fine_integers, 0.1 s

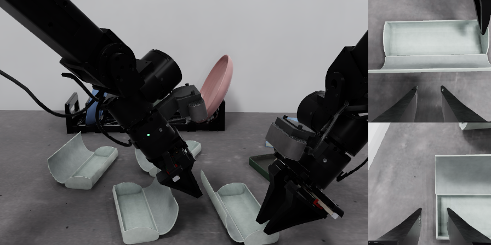R 191 -129 38, -14 63 -76, 98 21 -1, 27. L 258 -22 59, 11 -55 -83, -98 -20 0, 26. Camera -339 -16 368, 95 1 -32, 1 -100 0
19106,-12919,3821,-15925,-19603,-5732,2661,25822,-2156,5948,20881,-16973,6443,2600

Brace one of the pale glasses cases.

19205,-12732,3275,-16028,-19643,-5850,2568,25813,-2359,5699,20913,-16937,6465,2576
